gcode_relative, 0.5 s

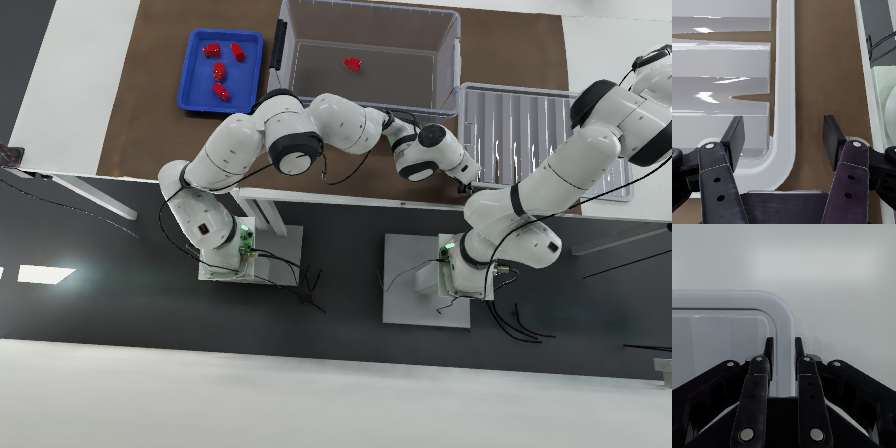R 521 -929 20, 26 -1 -97, -2 -100 0, 21. L 211 -389 20, -2 -59 -81, -100 2 0, 62. Camera -277 30 1180, 26 1 -97, 8 -100 1

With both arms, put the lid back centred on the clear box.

T1 G91 G1 X0.0 Y0.0 Z0.0 A0.0 B0.0 C0.0 S0.3
T2 G91 G1 X0.3 Y-0.1 Z-0.3 A0.0 B0.0 C0.0 S62.0
